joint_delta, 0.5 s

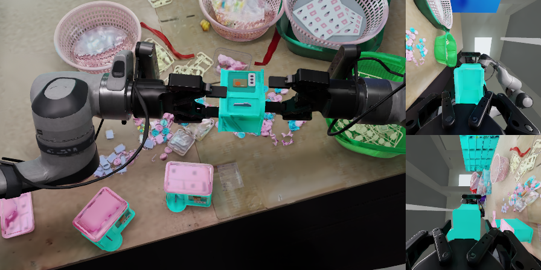R joints -20 5 -9 -150 81 84 -67, 428 -228 268, 34 94 1, 1 1 -100, 88. L joints 45 72 -78 -123 -34 139 30, 431 -147 271, -34 -94 1, 1 1 100, 71. Camera 67 -2 955, 41 -12 -90, -27 -96 0

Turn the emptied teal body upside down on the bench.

R503491499497500503509499 L500491500499498500500460
